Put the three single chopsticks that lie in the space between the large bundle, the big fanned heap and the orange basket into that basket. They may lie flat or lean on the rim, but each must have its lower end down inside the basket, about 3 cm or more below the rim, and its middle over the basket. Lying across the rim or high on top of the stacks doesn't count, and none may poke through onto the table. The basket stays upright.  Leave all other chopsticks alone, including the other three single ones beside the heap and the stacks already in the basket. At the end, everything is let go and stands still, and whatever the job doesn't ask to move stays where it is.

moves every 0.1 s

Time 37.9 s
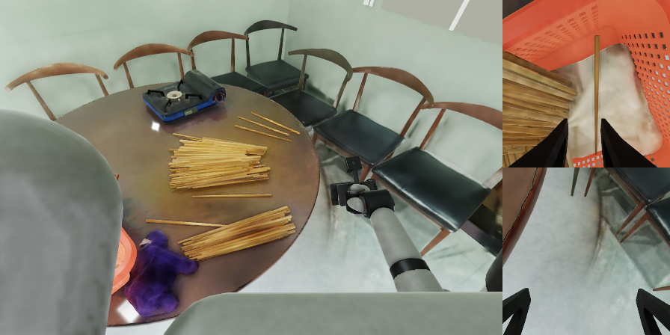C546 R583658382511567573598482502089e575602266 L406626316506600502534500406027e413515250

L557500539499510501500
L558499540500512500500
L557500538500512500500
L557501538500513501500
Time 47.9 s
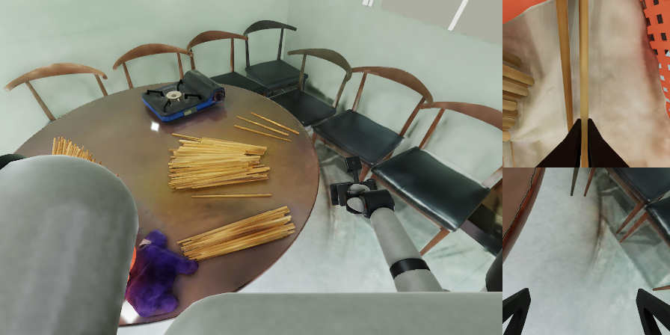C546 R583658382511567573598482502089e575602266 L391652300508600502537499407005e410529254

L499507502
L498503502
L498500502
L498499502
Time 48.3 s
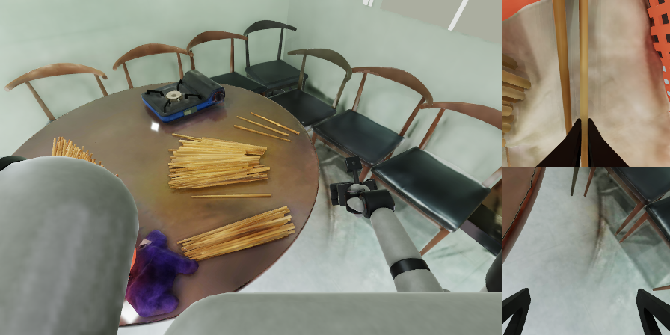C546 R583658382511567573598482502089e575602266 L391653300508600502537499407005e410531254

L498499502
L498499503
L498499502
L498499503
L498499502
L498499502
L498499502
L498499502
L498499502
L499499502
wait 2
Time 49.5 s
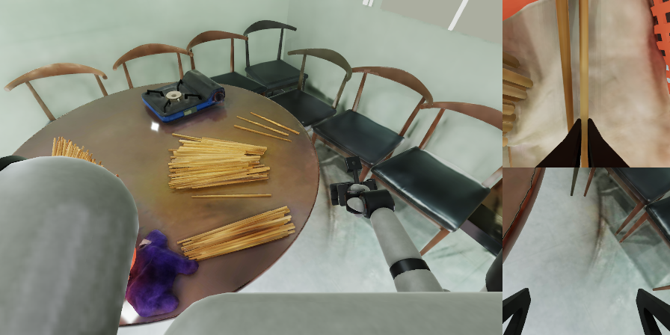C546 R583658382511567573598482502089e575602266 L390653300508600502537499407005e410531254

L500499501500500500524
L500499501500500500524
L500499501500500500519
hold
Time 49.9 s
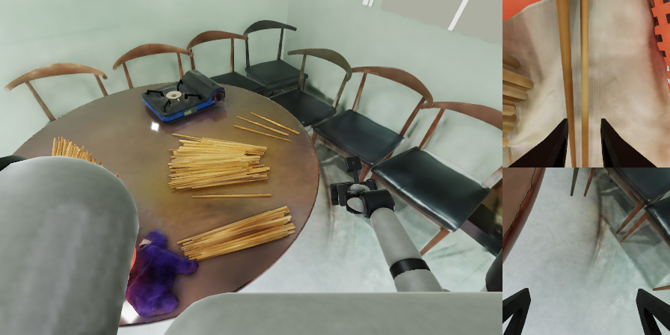C546 R583658382511567573598482502089e575602266 L390653300508600503537499407027e410530254

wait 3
L500494500
L500488499
L500473499
L500460498
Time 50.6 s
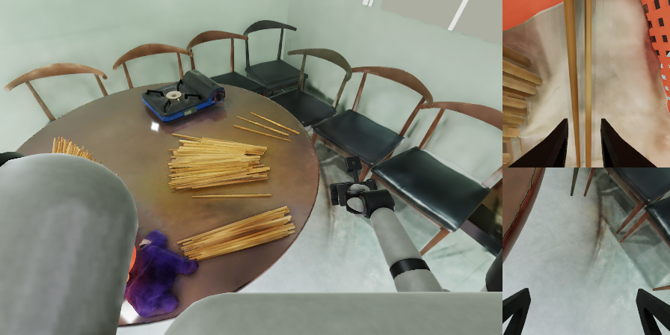C546 R583658382511567573598482502089e575602266 L391647301508600503536500407027e410526253

L503448502
L508441507
L522450517
L532461525
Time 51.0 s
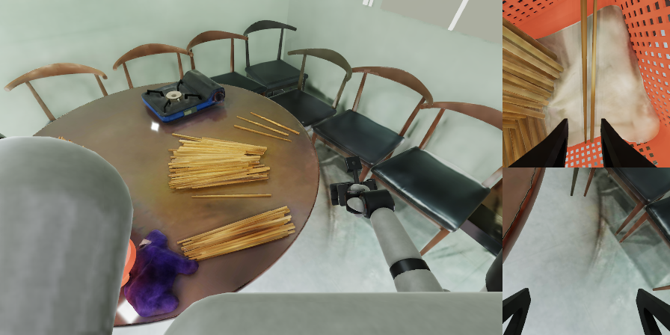C546 R583658382511567573598482502089e575602266 L395628305506600503537500407027e413513249

L547480534500501499500
L556492540501503499500
L560499544501505499500
L562502542499507499500
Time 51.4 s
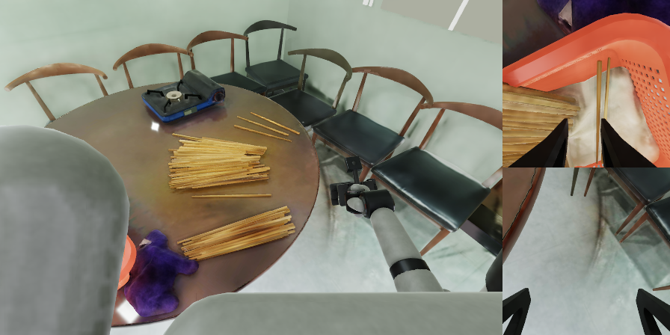C546 R583658382511567573598482502089e575602266 L414625320505600502535500406027e412517252

L560501543500508499500
L561501543500509499500
L562501542500509499500
L563500543500509499500
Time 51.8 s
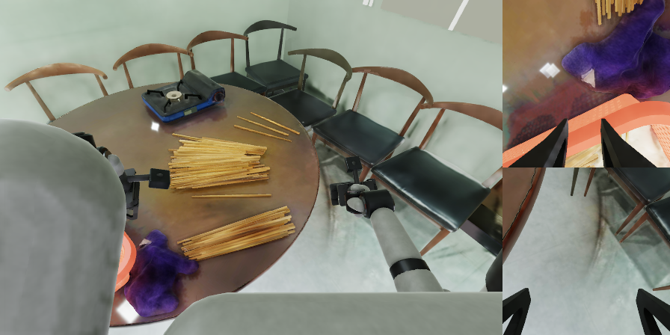C546 R583658382511567573598482502089e575602266 L435626337504600501524500403027e412532263

L562500543500509500500e513548536
L559500544500509500500e520545539
L560505541499509499500
L560511538498508500500
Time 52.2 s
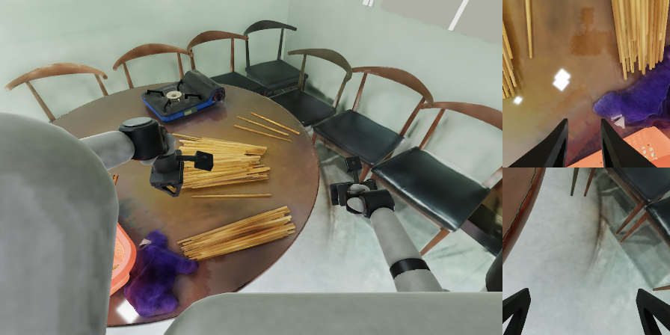C546 R583658382511567573598482502089e575602266 L456627355502600501513500401027e420549278

L560517539499508500500
L558522539500508500500
L552532532499508499500
L549538526499507499500
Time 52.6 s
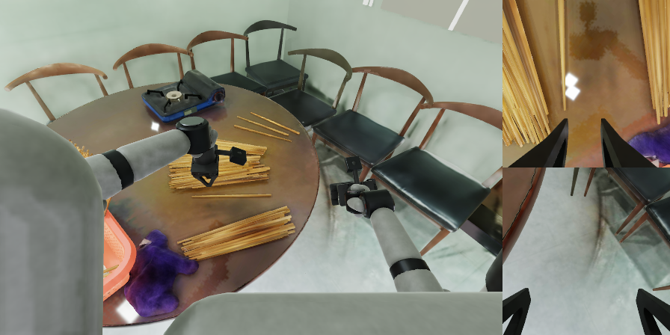C546 R583658382511567573598482502089e575602266 L474637370500600501506501400027e437560292

L539539520499504499500
L533537516
L524529512
L518524508
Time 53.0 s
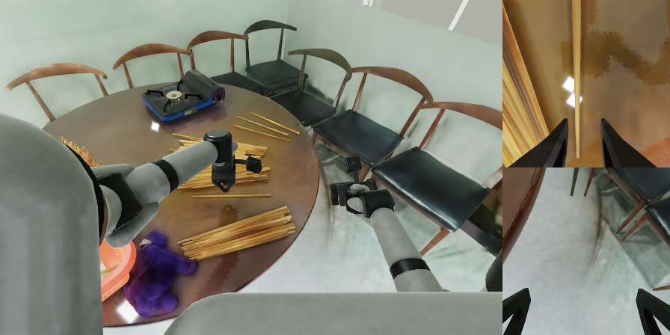C546 R583658382511567573598482502089e575602266 L483651376500600500504500400027e452567298

L514516505
L510510503
L506504502
L503501501
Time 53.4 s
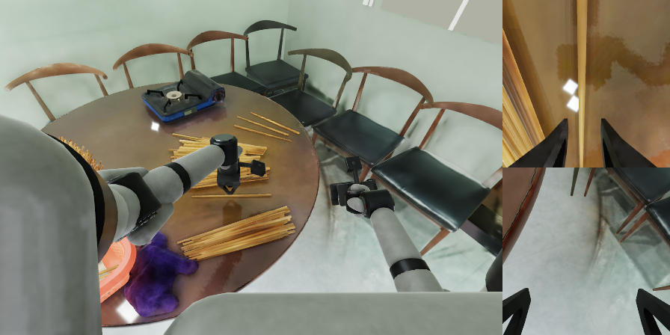C546 R583658382511567573598482502089e575602266 L486655377501600499504499400027e457569300

hold
hold
L501503500
L500506501
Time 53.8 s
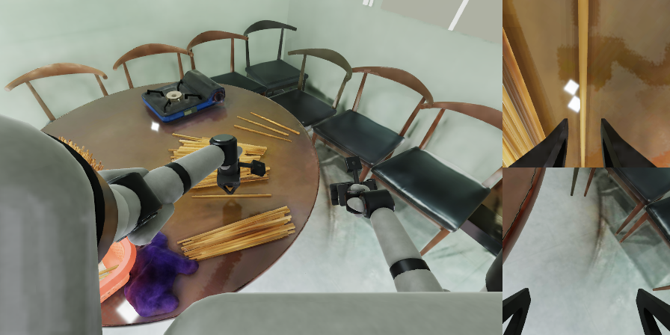C546 R583658382511567573598482502089e575602266 L486656378501600500503500400027e458569300

L500506500
L501506500
L502506501
L501506500
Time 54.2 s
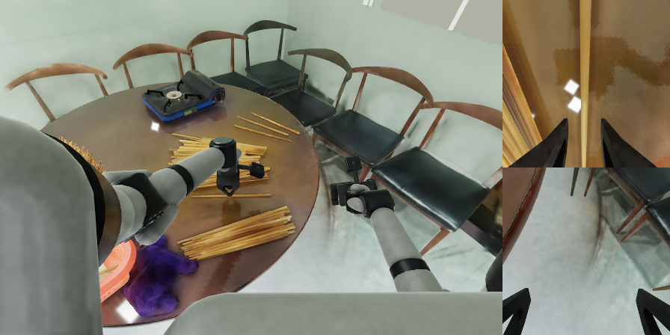C546 R583658382511567573598482502089e575602266 L486658378501600500504500400027e460570300

L502506499
L502506500
L501504500
L502504500
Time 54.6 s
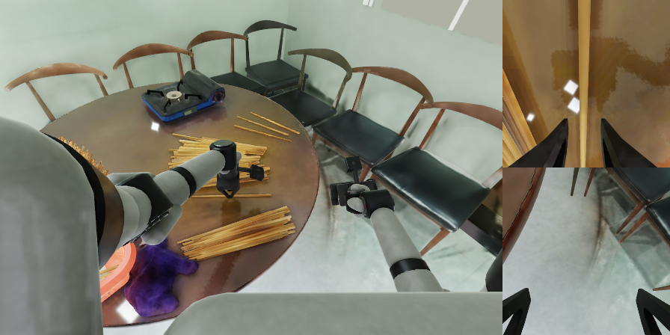C546 R583658382511567573598482502089e575602266 L485661378501600500504500400027e461571300

L502506500
L502505499
L503504499
L502503500
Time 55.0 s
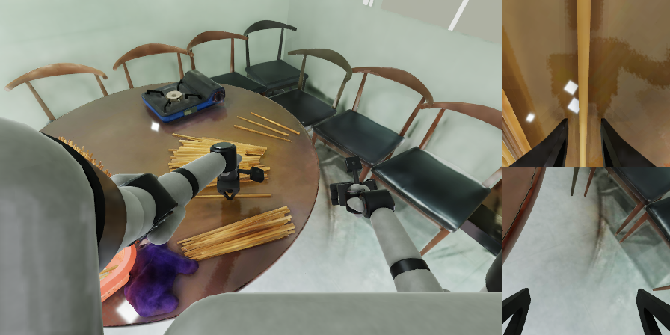C546 R583658382511567573598482502089e575602266 L485663378501600500504500400027e463571300

L502502500
L502503499
L501503500
L501504500
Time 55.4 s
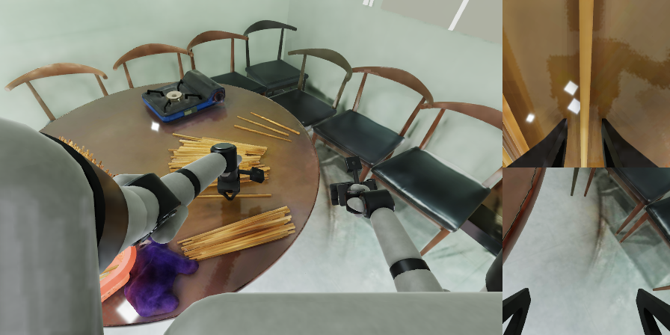C546 R583658382511567573598482502089e575602266 L486663378501600500504500400029e464571301

L500500500
L500500500
hold
hold
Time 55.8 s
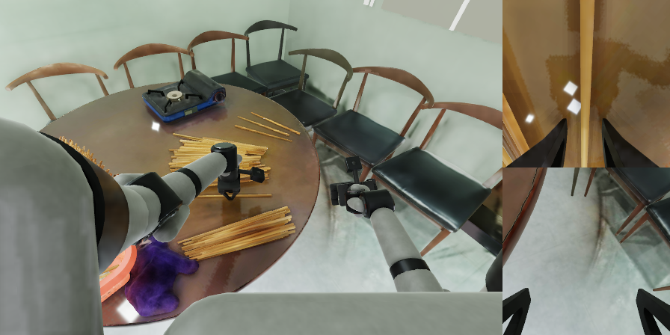C546 R583658382511567573598482502089e575602266 L486663378501600499504499400029e464571301

L501500500500500500472
L501500500500500500472
L500500500 B500500500
L500500500500500500511 B500500500
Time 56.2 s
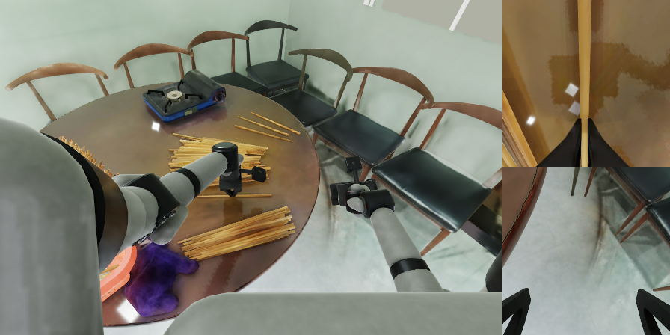C546 R583658382511567573598482502089e575602266 L488663378502600500503500400005e463571301

L500500499500500500511
L500500498500500499510
hold
hold
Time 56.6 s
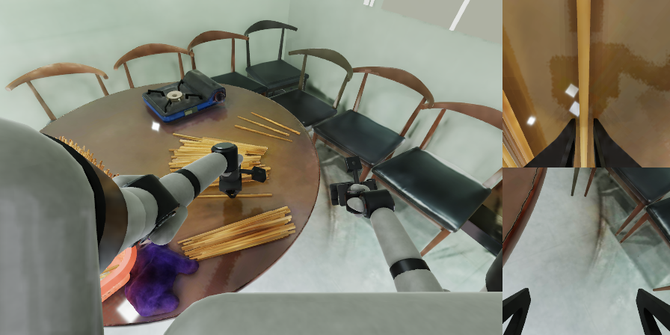C546 R583658382511567573598482502089e575602266 L487663378503600500503500400015e463571300

hold
hold
hold
L500499500500500500486
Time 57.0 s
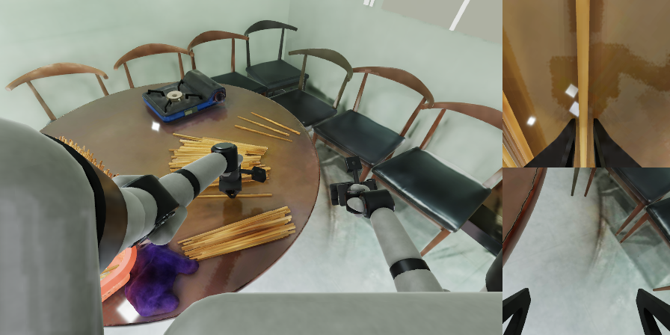C546 R583658382511567573598482502089e575602266 L487663378503600500503500400010e463571300

L500499500500500500486
hold
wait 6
L500494499
L499489499
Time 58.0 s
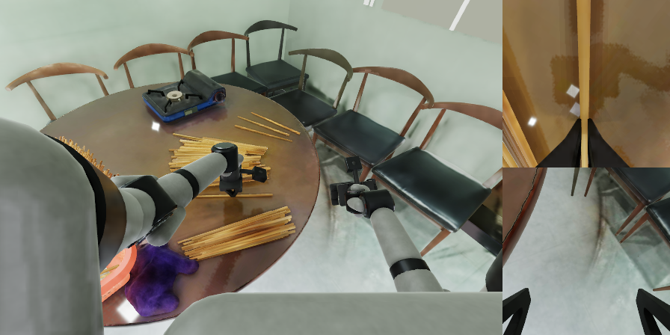C546 R583658382511567573598482502089e575602266 L488662378504600501502501400005e461571300

L496476498
L492466497
L488450497500498501496
L485441495500496501496
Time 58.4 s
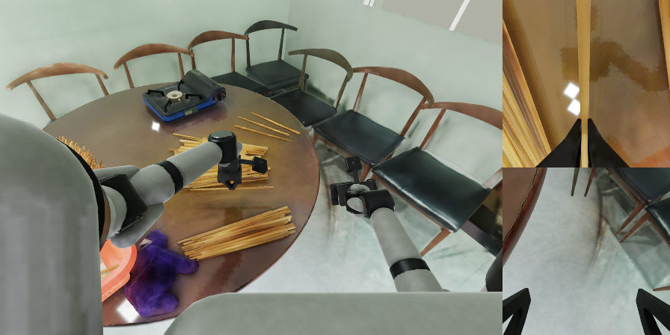C546 R583658382511567573598482502089e575602266 L488647375504600500503500400005e451567298

L478439489500493500496
L472441483501490500496
L461453472500488500496
L456463465499487500496
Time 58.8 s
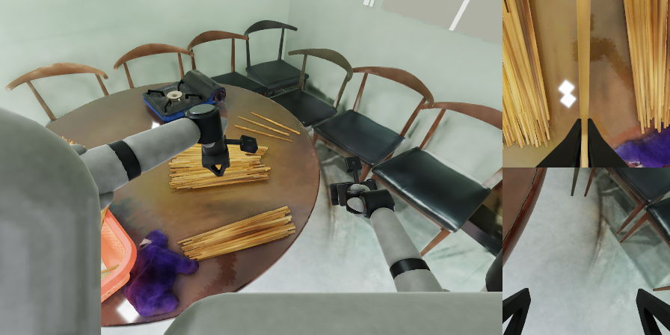C546 R583658382511567573598482502089e575602266 L478626367506600502515501401005e435557291

L449477459499486500496
L447486457500486499496
L445495455500487500496
L445501454499489500496
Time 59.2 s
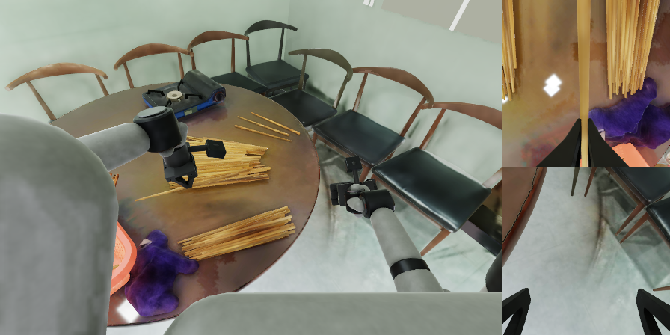C546 R583658382511567573598482502089e575602266 L460620350508600503531500405005e418549276

L446503454499493500496
L445503455499497501496
L444505455
L443505456
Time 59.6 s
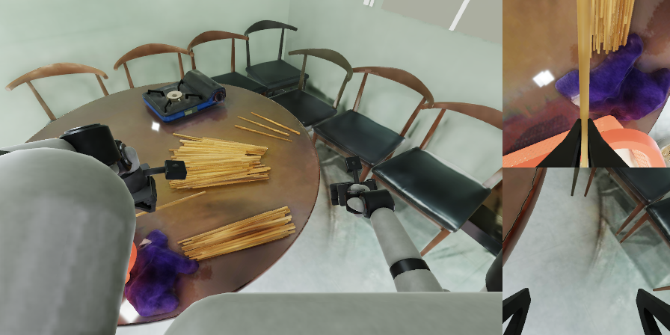C546 R583658382511567573598482502089e575602266 L441622333510599502535499406005e410534259

L441504458500499503496
L441502461500499503496
L439502463
L438502465
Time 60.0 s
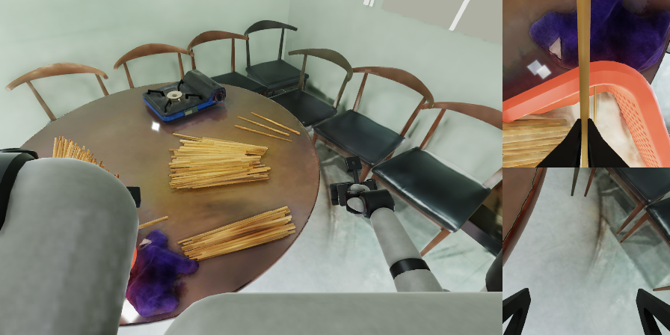C546 R583658382511567573598482502089e575602266 L421624317509600502535499406005e412513252

L443502467
L447502469
L456503473
L460503476
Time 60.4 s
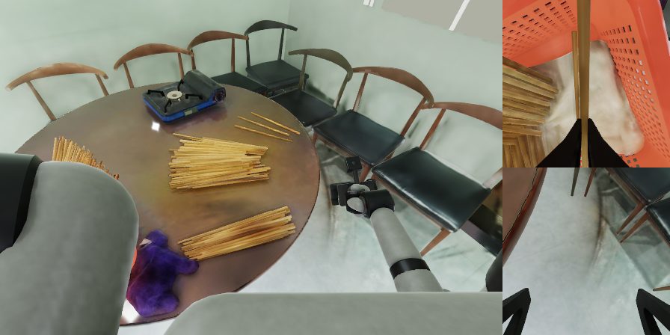C546 R583658382511567573598482502089e575602266 L402626305509600503537499407005e415507250

L470502482
L474501485
L483500491
L487500494
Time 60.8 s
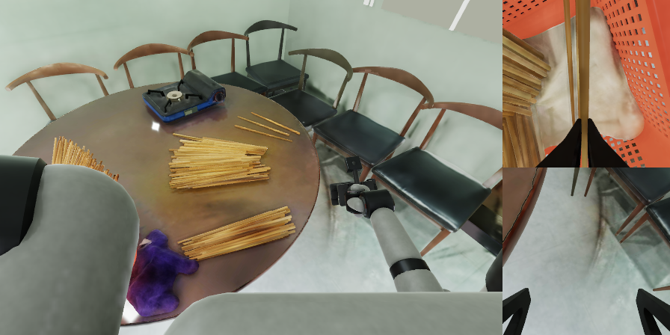C546 R583658382511567573598482502089e575602266 L394627299508600503537499407005e415507250

L494499498
L496499499
L497499500
L498499500
L498499500
L497499500
L498499500
L498499500
L497499500
L497499500
L497499500
L498499500
L497499500
L498499500
L498499500
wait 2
L498499500
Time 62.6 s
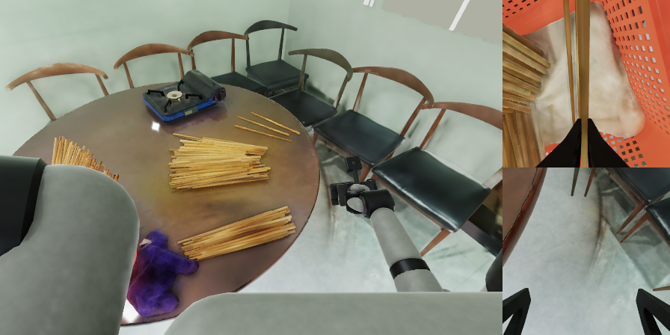C546 R583658382511567573598482502089e575602266 L393627299508600503536500407005e415507250

hold
hold
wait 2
L501504500
L501509500
